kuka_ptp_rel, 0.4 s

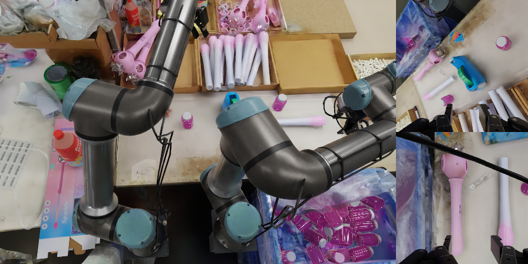R joints 23 -87 99 -98 -88 23, 318 -563 250, -1 8 -100, 100 -1 -1, 59. L joints 71 -57 42 -65 -124 18, 624 -67 404, -32 -48 -82, 45 68 -58, 41. Camera -120 12 1146, 43 -5 -90, -6 -100 3

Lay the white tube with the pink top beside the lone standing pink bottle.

R: GRIP(58.3)
L: PTP_REL {A1 -2.92, A2 7.38, A3 -2.10, A4 -5.64, A5 8.96, A6 -13.98}
L: GRIP(40.2)
